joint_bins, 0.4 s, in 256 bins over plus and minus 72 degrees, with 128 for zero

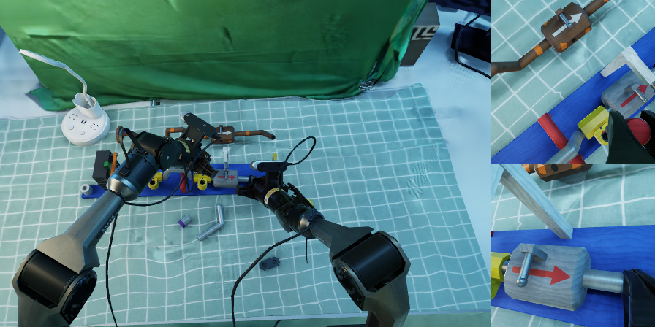R joints 31 112 -53 0 -16 28, 416 -70 27, 66 36 -66, 14 -92 -36, 0. L joints -30 108 -97 -7 53 14, 424 53 152, 36 -31 -88, -63 -77 1, 18. Camera 48 -27 902, 43 -3 -90, -3 -100 2

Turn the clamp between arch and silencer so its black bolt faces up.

128 128 128 128 128 128 0 128 128 127 128 129 127 6
